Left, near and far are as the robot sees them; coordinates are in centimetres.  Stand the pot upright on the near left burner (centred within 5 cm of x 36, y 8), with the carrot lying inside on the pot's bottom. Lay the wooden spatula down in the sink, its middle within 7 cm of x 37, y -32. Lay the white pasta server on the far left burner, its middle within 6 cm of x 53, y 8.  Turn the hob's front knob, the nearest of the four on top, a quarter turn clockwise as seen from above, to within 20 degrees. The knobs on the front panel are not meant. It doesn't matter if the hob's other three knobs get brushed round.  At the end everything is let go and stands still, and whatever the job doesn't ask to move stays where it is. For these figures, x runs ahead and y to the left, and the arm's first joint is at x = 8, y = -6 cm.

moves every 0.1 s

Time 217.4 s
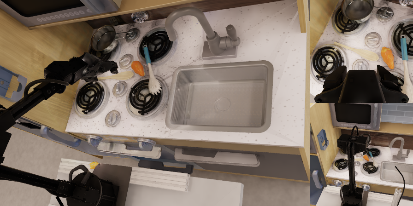C555 R389647355476588542404485477056

R494505506500492498474
R490508513500484495474
R487512514499474493485
R487513513499466492500
R489515509498463492500
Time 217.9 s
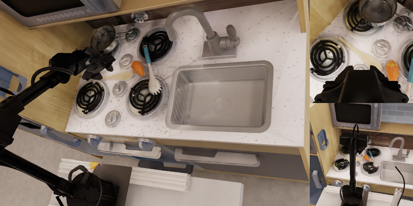C555 R384652359470590532417492445031

R490516509498464492500
R490516509498464492500
R490516509498464492500
R489517509498464492500
R489517510498464492500
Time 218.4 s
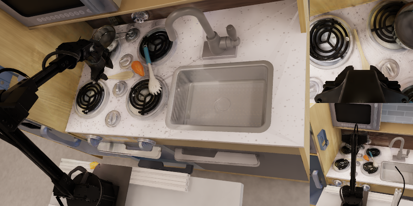C555 R379660364469594511462499407031

R488517511498473494500
R487518512498483496500
R492511507499490497500
R497504502499494498500
R500499501500496499500
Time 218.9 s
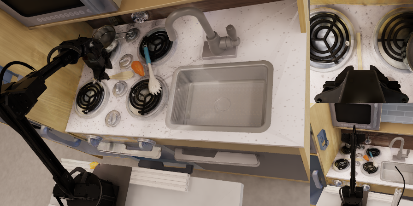C555 R375666367472596504480498402031

R501498501501497499500
hold
hold
hold
hold
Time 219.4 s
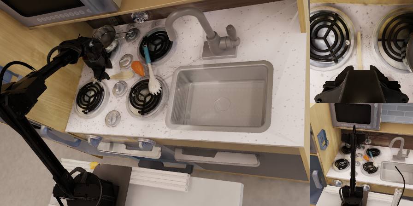C555 R376666367472596503482498402031

hold
R501502500
R501505500
R502507499
R502507499
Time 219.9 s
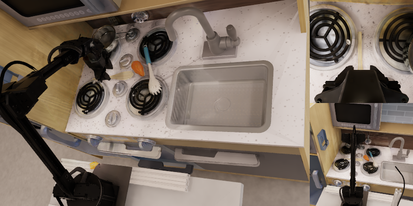C555 R376666367473596503484498401031

R502508499
R503508501
R503510501
R503508501
R503506502
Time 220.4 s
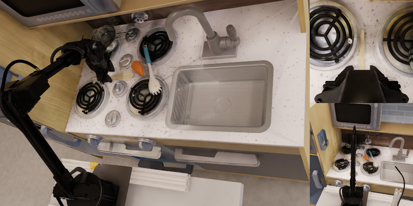C555 R376669366472596500486496401031

R503506503
R503508502
R503508503
R503509503
R503509502
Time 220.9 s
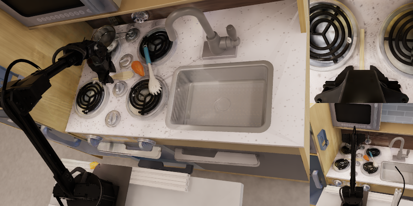C555 R376671366473596500487496401031

R503508502
R500500500500500500500
hold
R501502500
R501503500
R501503500501501500469
R501502501501501500469
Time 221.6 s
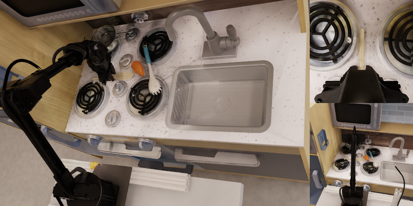C555 R376671366473596500488497401016

R501502500500501500483
R501501500500501500485
R501501500500501500485
R500501500500501500485
R500495501
R500490500
R500483500
R500477500
R500481499
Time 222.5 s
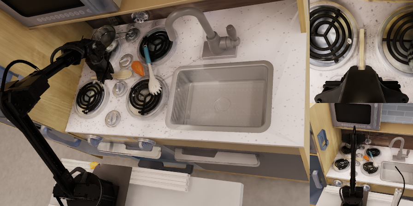C555 R376668366472596501486497401015

R500488500
R500493499
R500494498
R500494498
R499494498
R500496500
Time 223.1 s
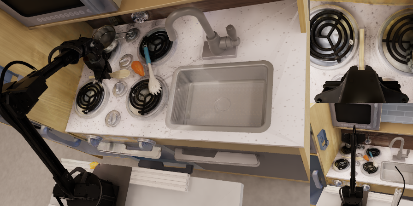C555 R375666366472596500486496401015

R500497500
hold
hold
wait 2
R507493499
R514487498
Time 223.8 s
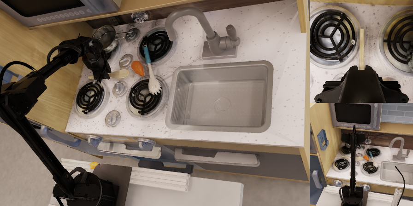C555 R376665365472596498487495401015

R531481493501503500490
R547478489501505500490
R563481482501511500490
R571488477500515500490
R573494473499517500490
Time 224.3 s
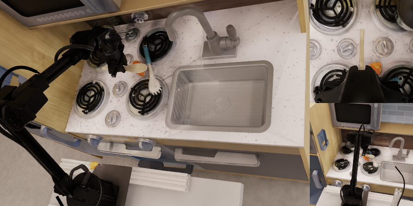C555 R400655360472596505474498403015

R574498472499518500490
R573503470499518500490
R573507470499518500490
R570516470500519501490
R568525471500518501490
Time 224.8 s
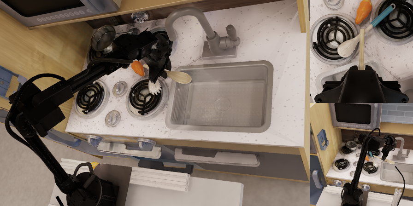C555 R430655349475596512450498413015

R561540472499517501490
R555551475500516500490
R541555480500511500490
R532555484500507499490
R521546491501504499490
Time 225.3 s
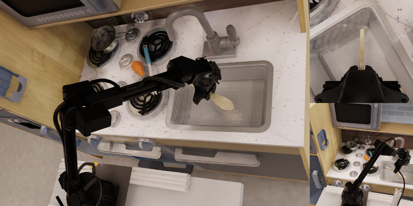C555 R452678337475596513435493424015

R514538494502503498490
R509526497502502498490
R507518498
R506511500501501498490
R505507500501501497490
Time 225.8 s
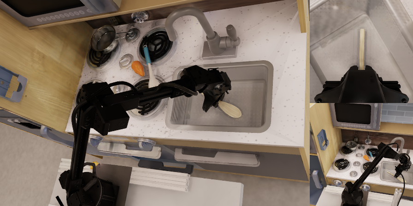C555 R454686336474596513434493425015

R505505501502501497514
R505504501502501497511
R505504500502501497509
R505504500502501497500
R502503500
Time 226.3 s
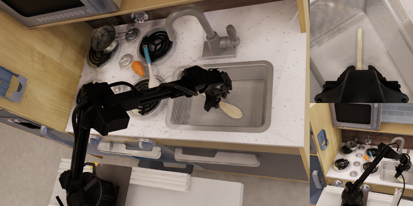C555 R455686336476596515434496425025

R501503499
hold
hold
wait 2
R499491500
R497483500
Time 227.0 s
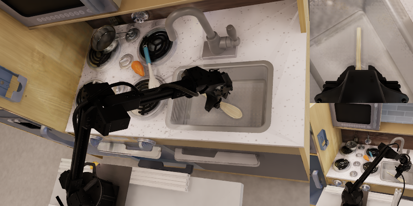C555 R455686336477596516434497425025

R490467503
R483453506500500501500
R468445515502500503516
R454445521503500506516
R440454531505499507509
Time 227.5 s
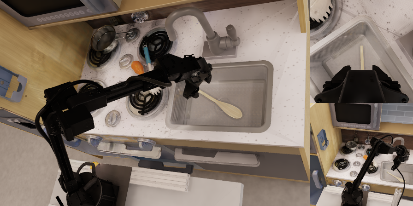C555 R446666342478595522429500429040

R435462535507498507500
R431472535507498508500
R431478536507498508500
R431485537507498507500
R432489539508499505500
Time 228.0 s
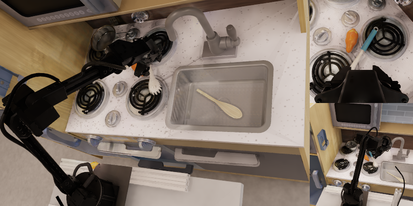C555 R417655359467588535428500431040

R431492538507499506500
R429493538507498506500
R429494538508498505500
R428496537507498506500
R431498535505498505500
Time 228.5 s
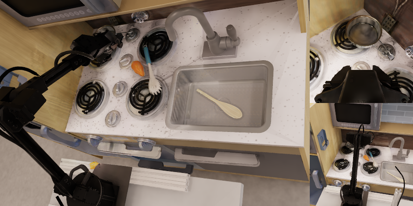C555 R390652376461580546425502433040

R434501535504498504500
R442503529503498503500
R450506524502497501500
R463507517
R472508512
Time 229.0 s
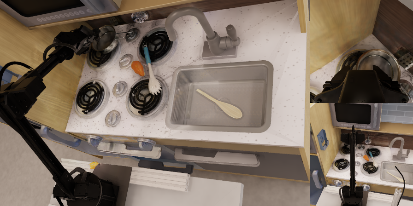C555 R366654391458575550425502434040

R484505505
R492502502
R495499501
R496499500
R496499500
R496499501
R497499500
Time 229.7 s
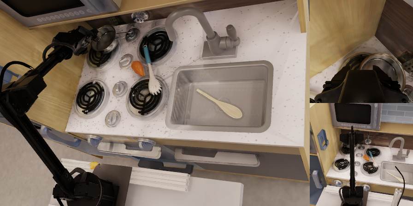C555 R364655392458576550425502434040

R497499500
hold
hold
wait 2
R502506499
R504513499
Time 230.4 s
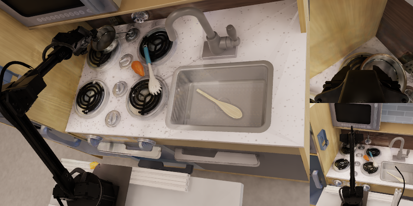C555 R363656392458576550426503433040

R506518499
R505520498499501501500
R504516498
R504514498
R503509498499501500460
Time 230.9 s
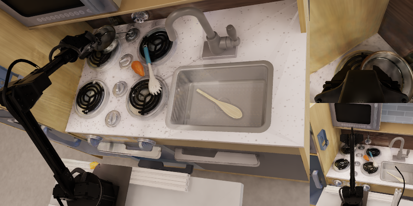C555 R363662392457575550427503432034

R503505498499501500460
R502502498499501500473
R502502498499501500492
R503502498499501500492
R503503497499501500492
R502496498
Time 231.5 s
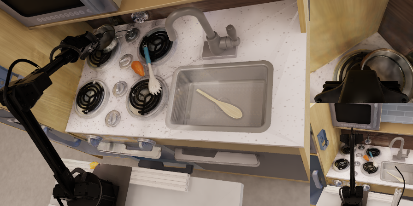C555 R363662392457575550426503432009

R501490498
R499483498
R499480497
R498483499
R498488500
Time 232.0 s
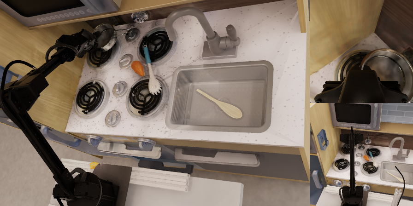C555 R364659392460576551424503435009

R498494499
R498495499
R498495499
R498496498
R499497499
